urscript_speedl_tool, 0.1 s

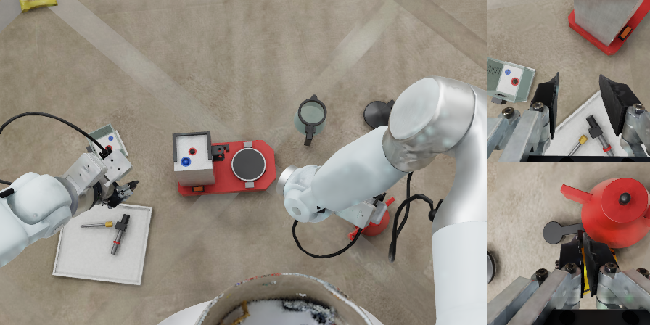R 263 1368 282, 49 86 16, -41 39 -83, 5. L -225 1270 305, 31 88 37, 66 8 -75, 35. Camera 1435, 0 97 25, 100 0 0

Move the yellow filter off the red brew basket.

speedl(in_tool([-0.044, 0.009, -0.031, -0.22, -0.35, -0.47]), a=5) # right
rq_move(255) # right
speedl(in_tool([0.000, 0.000, 0.000, 0.00, 0.00, 0.00]), a=5) # left
rq_move(160) # left
